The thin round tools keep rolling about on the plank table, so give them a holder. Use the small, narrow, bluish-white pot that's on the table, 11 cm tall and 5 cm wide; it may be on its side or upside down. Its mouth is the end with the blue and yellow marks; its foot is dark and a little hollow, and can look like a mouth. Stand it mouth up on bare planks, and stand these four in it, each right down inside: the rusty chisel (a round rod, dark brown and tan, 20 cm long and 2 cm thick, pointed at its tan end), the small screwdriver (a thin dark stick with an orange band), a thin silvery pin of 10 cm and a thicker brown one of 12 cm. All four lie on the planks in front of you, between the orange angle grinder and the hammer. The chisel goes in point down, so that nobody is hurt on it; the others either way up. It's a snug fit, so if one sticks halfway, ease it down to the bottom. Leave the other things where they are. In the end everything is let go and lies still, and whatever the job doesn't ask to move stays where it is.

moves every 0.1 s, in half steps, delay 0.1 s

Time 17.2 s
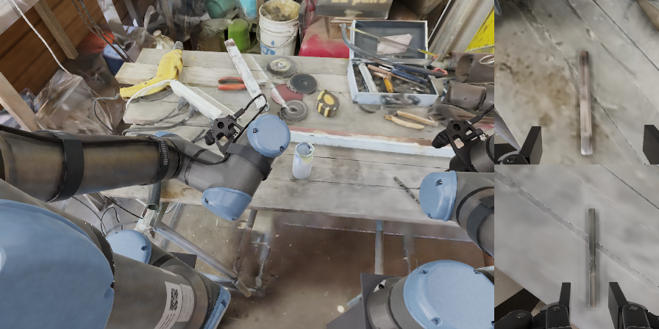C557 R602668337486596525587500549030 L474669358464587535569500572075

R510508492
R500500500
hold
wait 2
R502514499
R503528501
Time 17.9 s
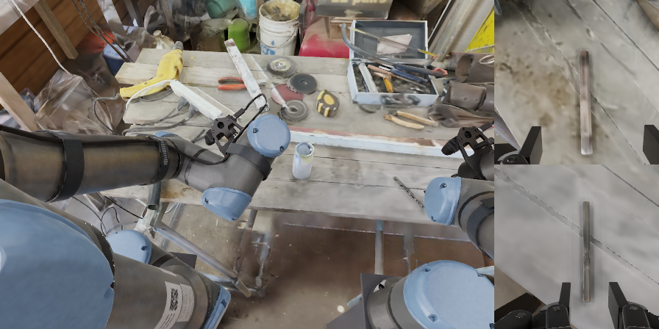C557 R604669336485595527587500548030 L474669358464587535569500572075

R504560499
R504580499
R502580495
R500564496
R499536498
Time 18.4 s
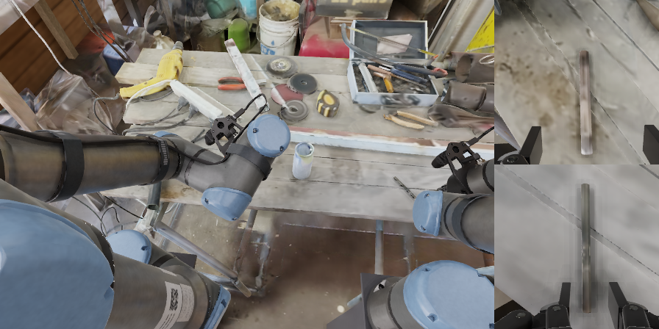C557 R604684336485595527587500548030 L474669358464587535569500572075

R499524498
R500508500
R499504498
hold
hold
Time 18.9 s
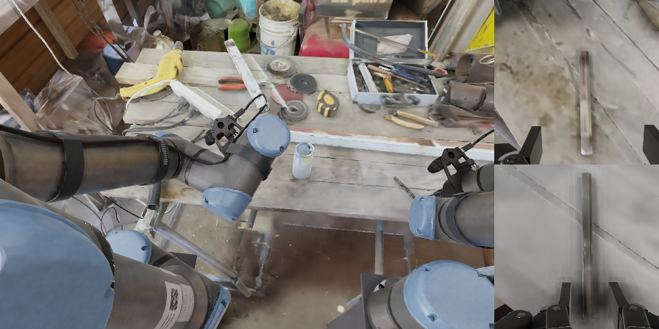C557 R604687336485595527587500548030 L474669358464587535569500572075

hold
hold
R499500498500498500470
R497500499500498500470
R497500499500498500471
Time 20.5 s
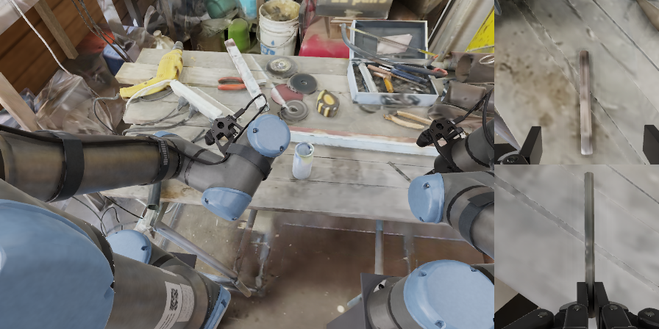C557 R593666342492599515589500546007 L474669358464587535569500572075

R412400543474510488493
R412402543474510486493
R408410545471510485493
R405418548469510486493
R394434552465512487493
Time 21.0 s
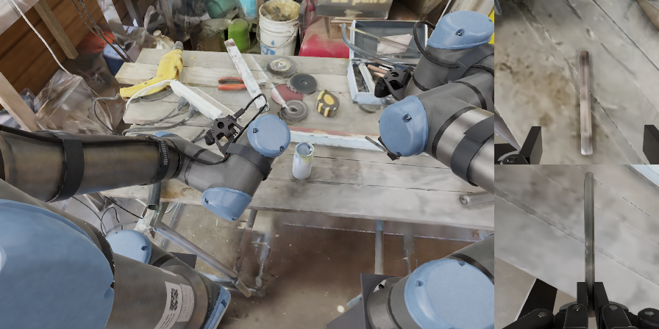C557 R572645352503600493592500538007 L474669358464587535569500572075

R386446555465512487493
R380456557463512486493
R380456557461512487493
R382458556462512489493
R386460555462512489493
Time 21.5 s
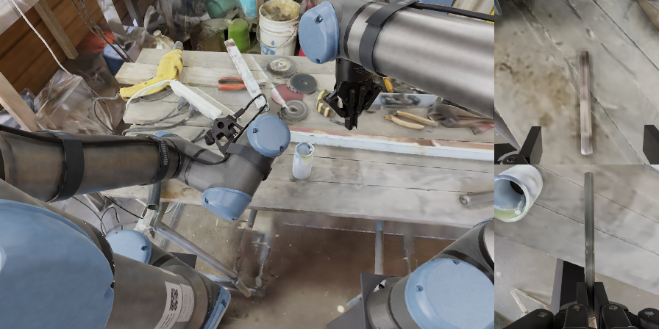C557 R546633365511592463596500529007 L474669358464587535569500572075

R415470540471508491493
R440478529481506494493
R474492510493502498493
R488496507
R497502499
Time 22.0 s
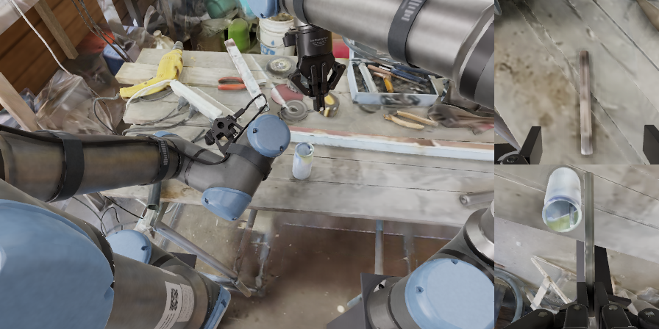C557 R533629371513586450597500525007 L474669358464587535569500572075

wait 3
R496498495490500495493
R493494492480500492493
R481488484461502487493
R475486477447502483493
R468488476434502477493
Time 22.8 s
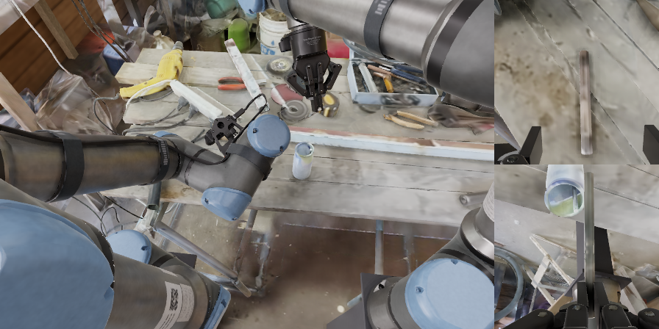C557 R531627368518572433597498525007 L474669358464587535569500572075

R466494478432502478493
R470506481444502480493
R477514483455502487493
R487524488476500492493
R493528494488500496493
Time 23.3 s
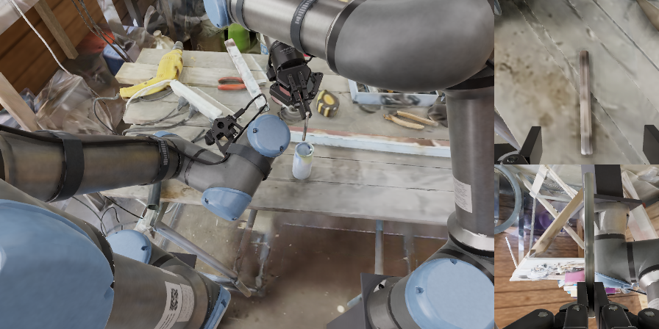C557 R525628363525536410597495525007 L474669358464587535569500572075

R497538499
R500544500
R500558500
R500566500
R500574500
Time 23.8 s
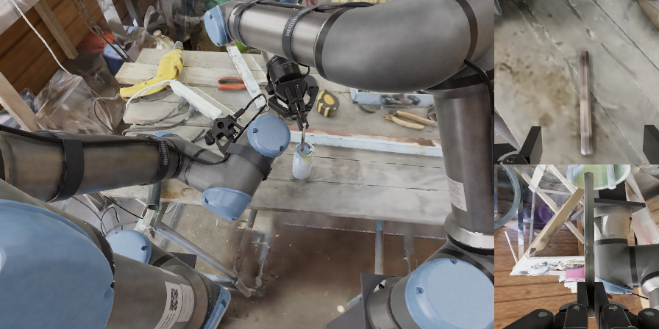C557 R525638363525535410597495525007 L474669358464587535569500572075

R500576500
R499568498
R500558500
R500536500
R500522500
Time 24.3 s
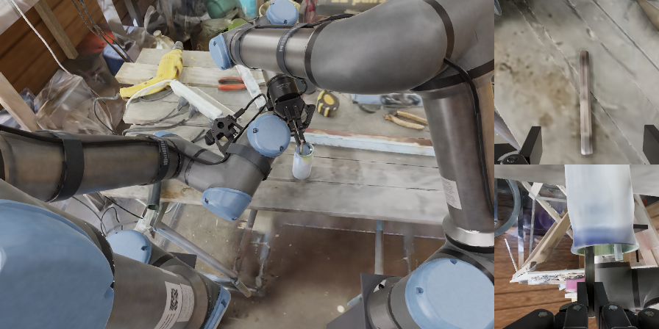C557 R525654363525535410597495525007 L474669358464587535569500572075

R502508499
R502504499
hold
hold
hold
R500500500500502500523 L500514500500500500460
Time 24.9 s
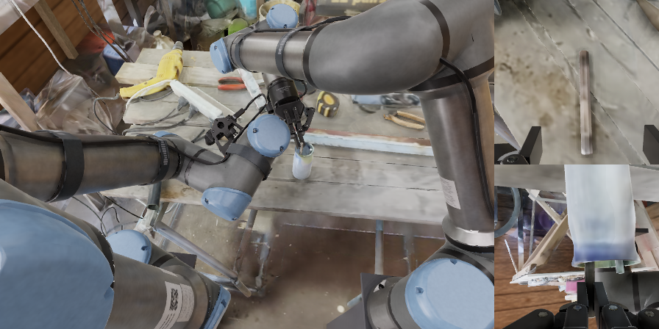C557 R525654363525535410597495525007 L474669358464587535569500572075

R500500500500502500523 L501528497500500500460
R500500500500500500523 L501560497498500501461
R500500500500500500513 L502578495498500501478
L500578496498500501495
L500562496
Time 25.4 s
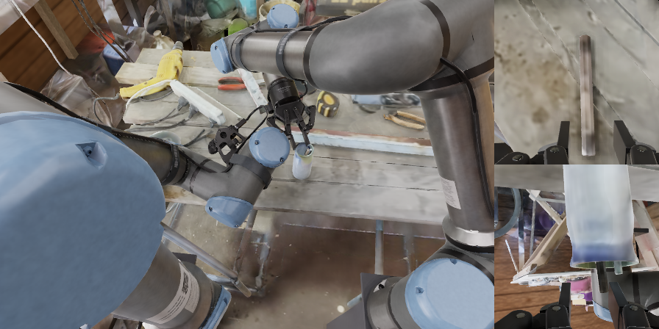C557 R525655363525535410597495525030 L475681358464587534569500572034

L501536497
L501522497
L502506499
L500504500
hold
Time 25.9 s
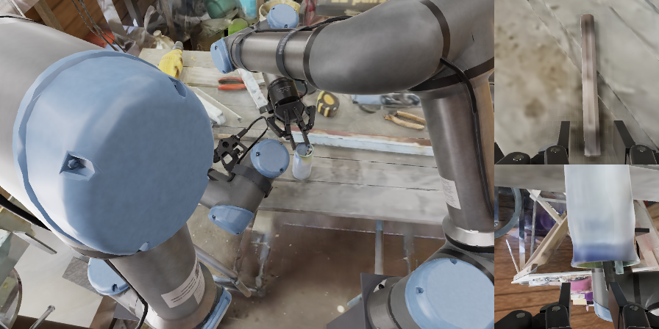C557 R525655363525535410597495524030 L475686357464587534569501572034

hold
R496492512498500501500 L500502500500500500466
R494484524497500503500 L499502498500500500466
R493466545496500506500 L499502498500500500468
R497454556499500509500 L499502498500500500485
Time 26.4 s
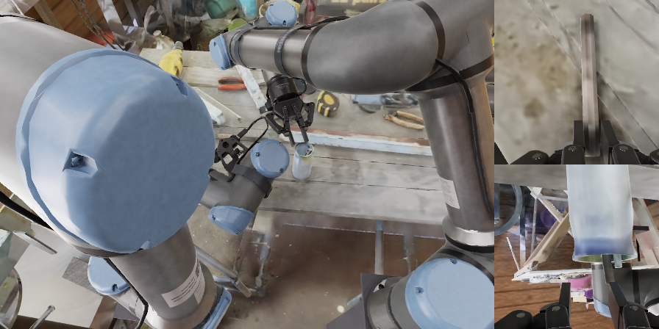C557 R524653366524534409597496524030 L475686357464587534569500572013

R533446543519498512500 L500500500500500500488
R568444517537498514500 L500500500500500500488
R608440488558498517500 L500490500500500500488
R619438477566500518500 L500478500
R629440469573500518500 L510444503496500495490
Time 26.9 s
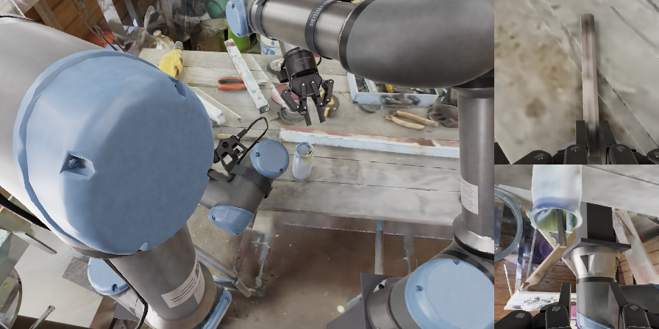C557 R537641371520557421597500525030 L475685357463587534569501572012

R628442472573500518500 L518418504493500492490
R631462473573500518500 L539390507485500482490
R633482472573500520500 L551382507480500475490
R633506472573500518500 L561372509474498471490
R631516473573500518500 L563372509474500469490
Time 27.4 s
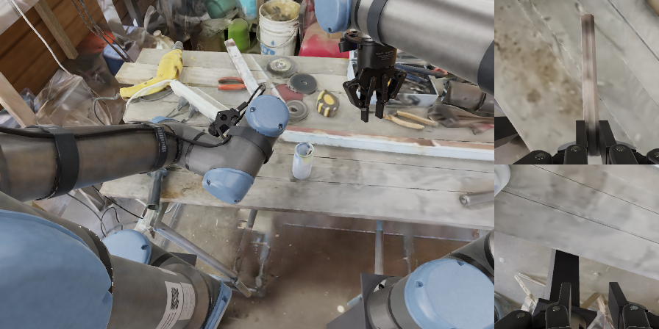C557 R566632364509594466597500525030 L482665358474594524569501572012

R601518478556500513500 L566374510471500468490
R571512484540500511500 L569378508470500466490
R530504495518500504500 L583390510464500460490
R514502497507500502500 L596400511457500454490
L607416514452500450490
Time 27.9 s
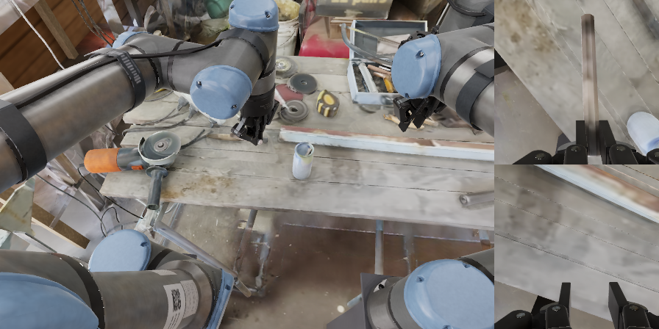C557 R584635361500600500597500525030 L501636360505600495569500573012

L609422513452500450490
L584442509464500460490
L560458508474500471490
L527482503489500487490
L512492504493500494490
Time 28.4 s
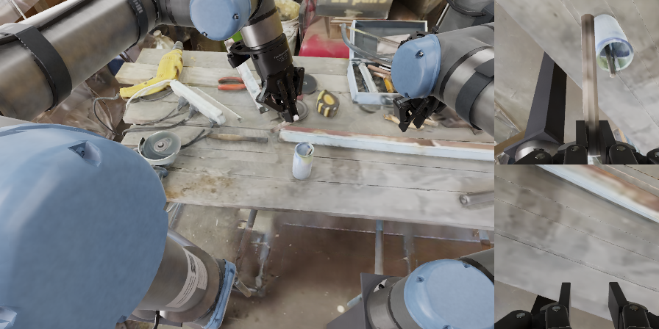C557 R584635360500600499597500525030 L518624362533589469569500573012

hold
hold
hold
hold
L504496500495500493490
L510494503491500486490
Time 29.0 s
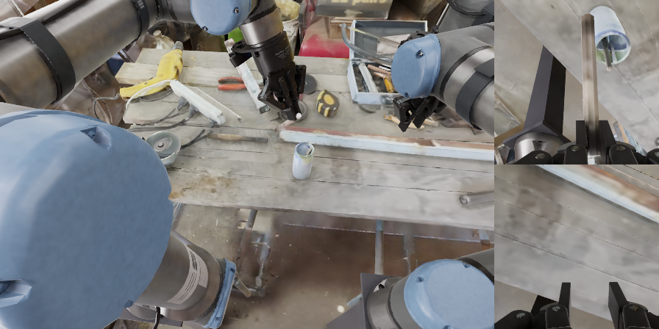C557 R584635360500600499597500525030 L518624362533589468569500573012

L518490504477500468490
L526488507468502454490
L529492509462502448490
L529498510462502450490
L522512507472502465490
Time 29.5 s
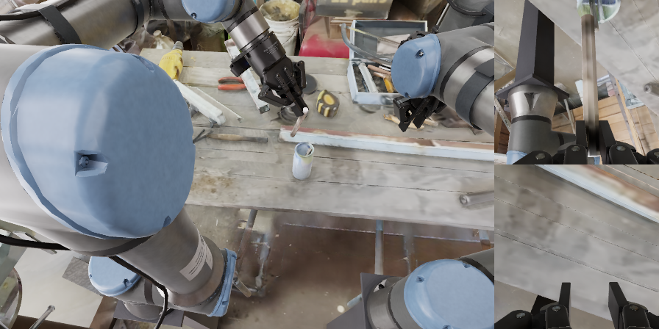C557 R584635360500600499597500525030 L524622363558563449569495572012

L517520505483502477490
L509530501492502490490
L504534499496500495490
L500544500
L500552500
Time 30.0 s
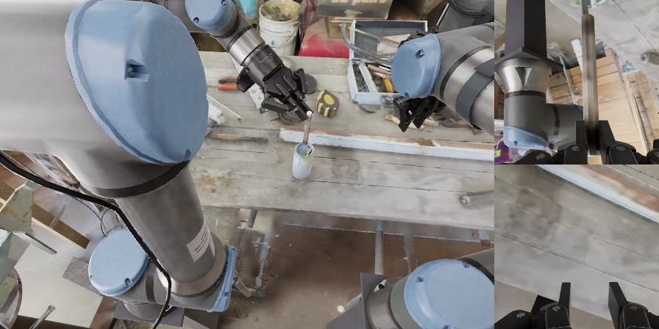C557 R584635360500600499597500525030 L526628363564553444569493572012

L500566500
L501572497
L501576497
L499574498
L499564498
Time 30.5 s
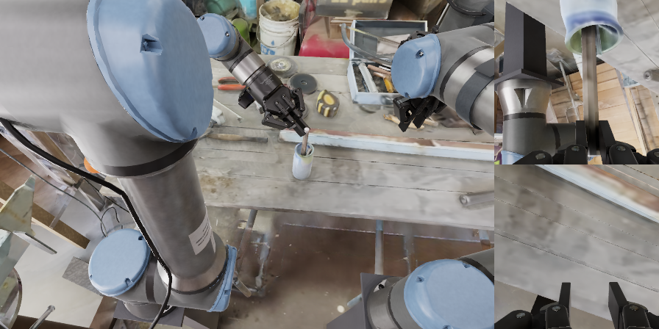C557 R584635360500600499597500525030 L526644364564553444569493572012

L499554498
L500534500
L499522498
L499508498
L501506497
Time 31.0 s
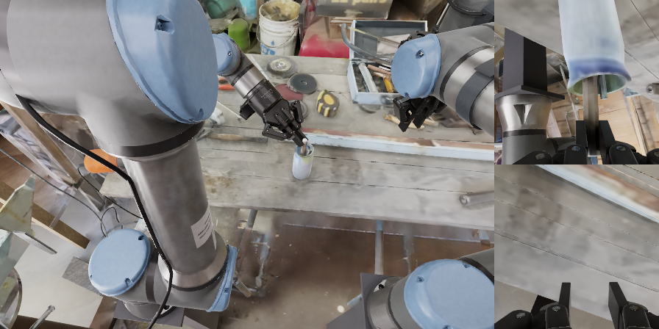C557 R584635360500600500597500525030 L526651364564553444569493572012

hold
hold
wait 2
L499500498500500500522
L500500500500500500522
L500500500500500500522
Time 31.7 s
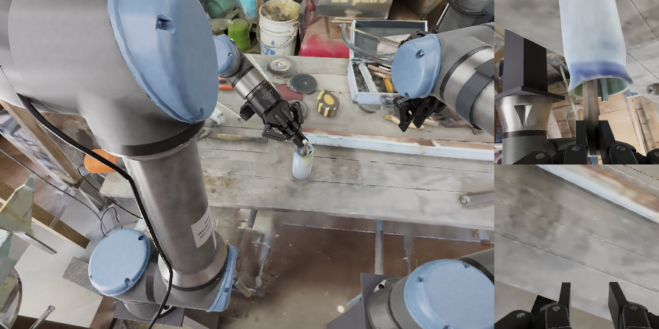C557 R584635360500600500597500525030 L526652363564553444569494572017

L500498500500500500511
L491488510498500501500
L483478517496500501500
L462460535496498506500
L449452542495496510500
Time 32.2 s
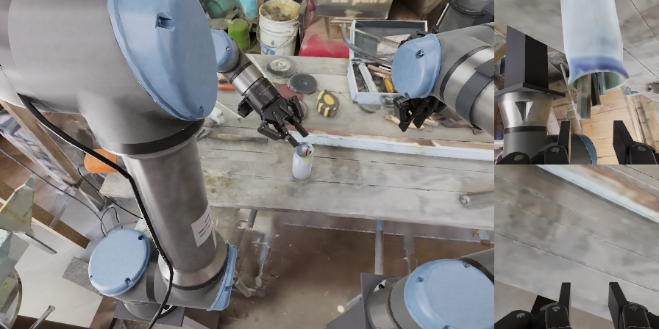C557 R584635360500600500597500525030 L523648366563552443569496573034

L442468551512488526500
L444490551527480539500
L447514552542472555500
L448520549544470561500
L450524548541470566500
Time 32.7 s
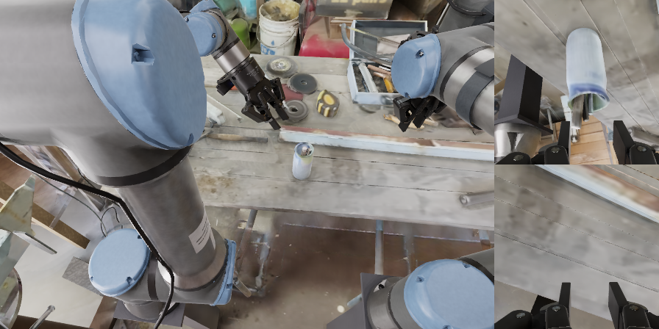C557 R584635360500600500597500525030 L511646378549580466557500582034

L447524547540470566500
L447530547536470568500
L446536545535470570500
L447550547529470572500
L445564546525470574500
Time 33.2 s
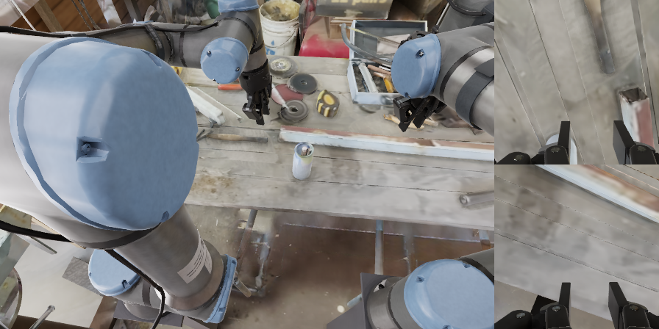C557 R584635360500600500597500525030 L499654389502600499535500594034

L447570547523472573500
L448570545520472571500
L462554535513478557500
L472540523506484540500
L487518511502492518500
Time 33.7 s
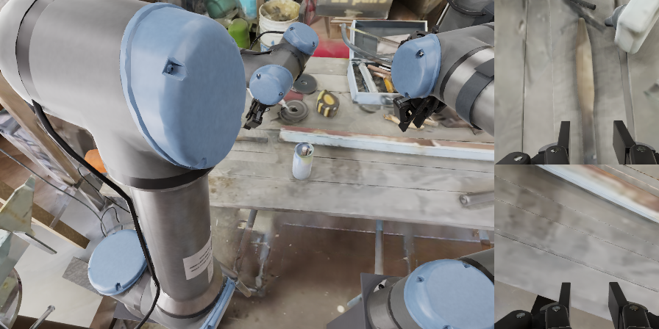C557 R584635360500600500597500525030 L489667397455589507517500599034

L495508504503496508500
hold
hold
hold
hold
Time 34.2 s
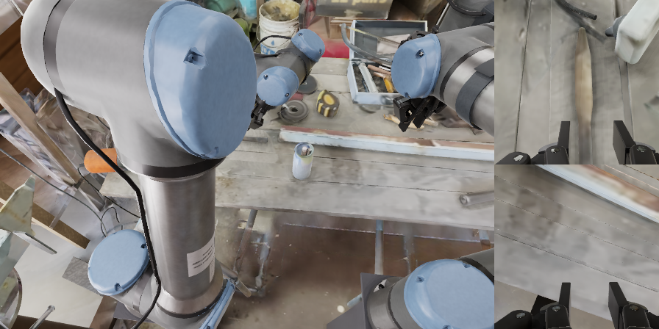C557 R584635360500600500597500525030 L488669398450586507514500599034

L500514500
L500528500
L501560497
L500578496
L500578496
L499562496498498501500
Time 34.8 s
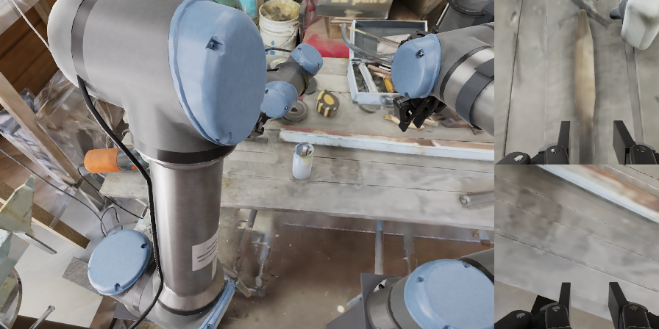C557 R584635360500600500597500525030 L488681398450586507514500599034

L499536498
L499522498
L500508500
L499506498
hold
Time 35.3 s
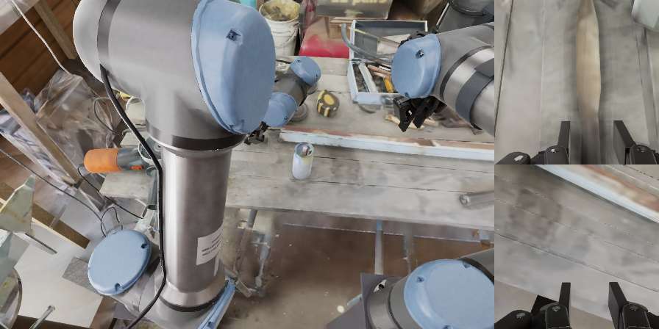C557 R584635360500600500597500525030 L488686398450586506514500599034

hold
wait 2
L499500498500500500466
L499500498500500500466
L499500498500500500468
L500498500500500500482
